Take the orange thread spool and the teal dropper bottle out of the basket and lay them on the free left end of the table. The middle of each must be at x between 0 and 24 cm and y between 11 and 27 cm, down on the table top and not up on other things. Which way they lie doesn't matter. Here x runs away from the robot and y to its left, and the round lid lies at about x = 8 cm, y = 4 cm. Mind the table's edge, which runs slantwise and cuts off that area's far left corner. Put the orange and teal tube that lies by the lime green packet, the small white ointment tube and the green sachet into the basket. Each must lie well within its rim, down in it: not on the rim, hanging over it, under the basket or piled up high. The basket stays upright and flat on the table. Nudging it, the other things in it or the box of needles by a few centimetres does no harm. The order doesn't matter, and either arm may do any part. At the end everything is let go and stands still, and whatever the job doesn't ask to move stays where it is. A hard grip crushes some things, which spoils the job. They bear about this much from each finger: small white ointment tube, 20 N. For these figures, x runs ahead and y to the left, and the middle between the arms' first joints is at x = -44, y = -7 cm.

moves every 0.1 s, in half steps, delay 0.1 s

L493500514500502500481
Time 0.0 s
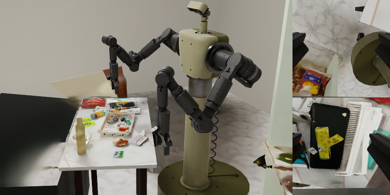C520 R446691791502600502468499595078e476653827 L516693593502600504466497594080e561657590

R501502497 L486504532501506502481
R501502497 L473504558500512504488
L464504582500516504500e478496520
L454504599501520506500e473492523
L450504605501524508500
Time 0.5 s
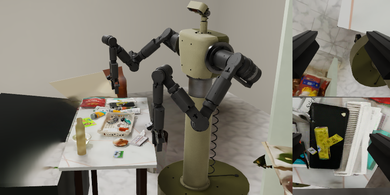C520 R445691791502600502468498595078e476653827 L509693606499600503475497597059e557657595

L448504610501524508500
L448504610501522506500
L448504610499522507500
L448502610500522509500
L450502610501522508500e465478544
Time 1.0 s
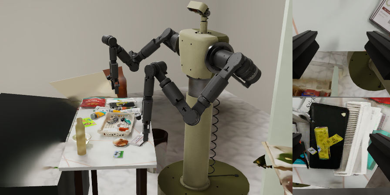C520 R445691791502600502468498595078e476653827 L495694634492600503496496600059e547654607

L450502610501522506500e464472542
L448502610500522509500
L448502610500522509500
L448502610501522506500
L449502612501522506500
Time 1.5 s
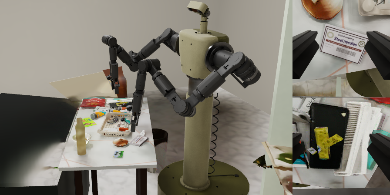C520 R445691791502600502468498595078e476653827 L480695663486599505518498598059e538647621

L456500603501520508500e472458552
L460500592501518506500e479460546
L473500567500514504500
L484500544501508502500
L493498525
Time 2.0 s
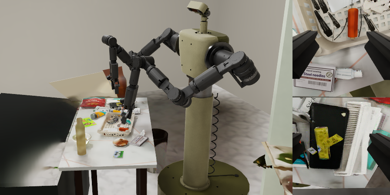C520 R445691791502600502468498595078e476653827 L469696685481598508533499594059e532638633

L501498513
L503500507
L504500505
L505500507
L502500505
hold
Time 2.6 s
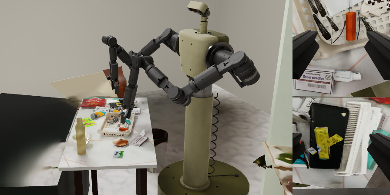C520 R445691791502600502468498595078e476653827 L468695686481598508534499594059e532637635

hold
hold
L499510507500498500477
L497520512500498500477
L494538520502498499484
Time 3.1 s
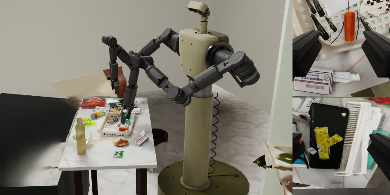C520 R445691791502600502468498595078e476653827 L468697687481598508534499594043e532637635

L490552526502496499500
L493548518
L492540508
L495530504
L496522502
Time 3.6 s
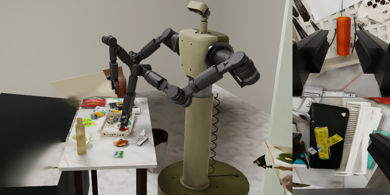C520 R445691791502600502468498595078e476653827 L465708691481598508531498595034e532637637

L498512501
hold
hold
hold
L500500500500500500479
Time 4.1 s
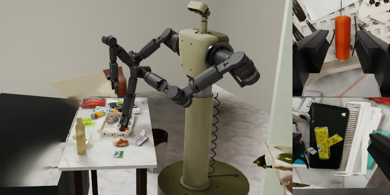C520 R445691791502600502468498595078e476653827 L465710691481598508531498595034e532637637

L500500500500500500479
L500500500500500500486
L500500500500500500495
L500500500500500500495
L500500500500500500495
L500488500500500500505
L500478500
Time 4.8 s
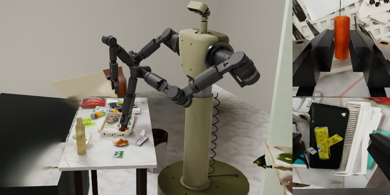C520 R445691791502600502468498595078e476653827 L465710691481598508531498595018e532637637

L500464500
L498450501
L498458501
L500470500
L500486500
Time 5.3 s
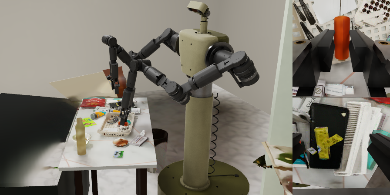C520 R445691791502600502468498595078e476653827 L465701691481598508532498595018e530632636

hold
hold
hold
L498496486501502502500
L493494470
L481490438501508502500
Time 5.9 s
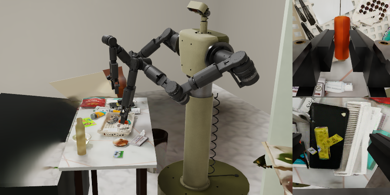C520 R446691791502600502468498595078e476653827 L465699690480598509533498594018e530631633

L475484413502512504500e509516441
L471484395502512505500e513518431
L470486387502514505500
L467492381502512505500
L465496382502512505500
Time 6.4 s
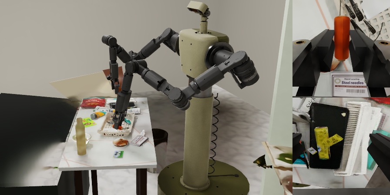C520 R446691791502600502468498595078e476653827 L458695664478597513545498589018e532633616

L467502381502514505500
L468504383502514505500
L468506383502512505500e515490454
L468506383502512505500e512486464
L470518388502512505500
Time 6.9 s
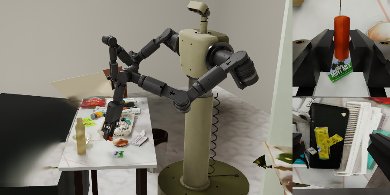C520 R446691791502600502468498595078e476653827 L449696633475595519558499581018e536631601

L470528393502512505500
L481546436501506502500
L494560476
L498548496
L500530500
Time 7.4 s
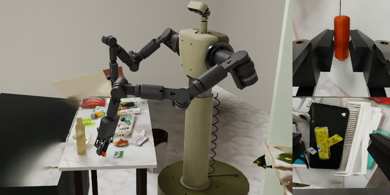C520 R446691791502600502468498595078e476653827 L444707614474594521564500577018e537627598

L499514498
hold
Le503510501
Le504510500
hold
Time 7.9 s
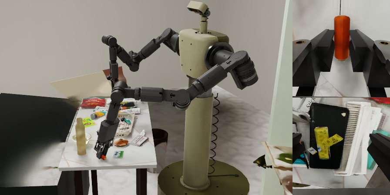C520 R446691791502600502468498595078e476653827 L443709614473594521563501577018e537629599

hold
hold
hold
L502500499501500502540
L500500500501500502540
